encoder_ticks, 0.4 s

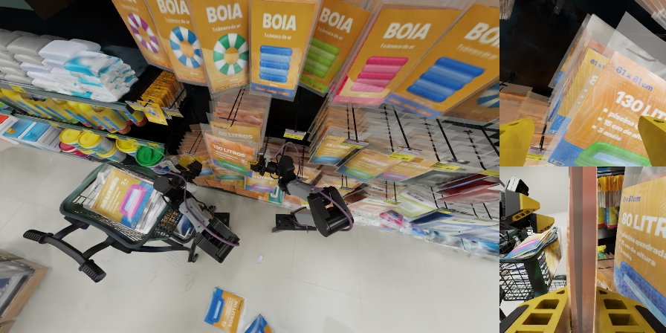R joints 24 78 22 55 -46 6, 262 20 1053, 33 94 -2, 94 -33 -12, 16. L joints 52 43 15 30 72 -34, 246 288 1090, 94 -34 1, -29 -79 53, 89. Camera -90 7 1731, 43 2 -90, 3 -100 -1
2324,2940,2302,2670,1519,2114,16,2635,2542,2217,2390,2866,1665,89

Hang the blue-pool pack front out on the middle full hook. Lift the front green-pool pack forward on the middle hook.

2323,2941,2301,2687,1529,2116,0,2662,2497,2191,2636,2931,1666,94
